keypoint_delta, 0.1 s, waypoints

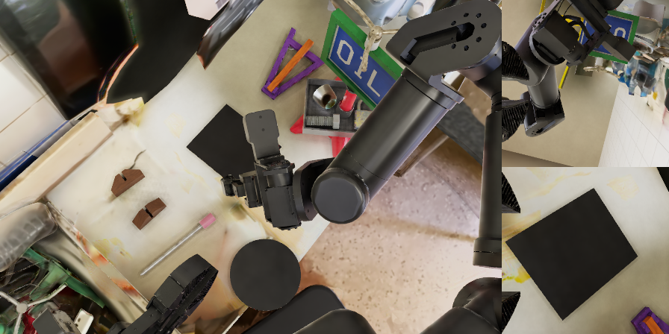R 0 957 293, -20 90 39, 96 9 27, 73. L -62 666 80, 63 -8 77, -24 -97 10, 19. Camera 1040, 0 95 31, 100 0 0

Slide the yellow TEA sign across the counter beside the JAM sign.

R475527539481489497480490525 L500499500500497501502505500
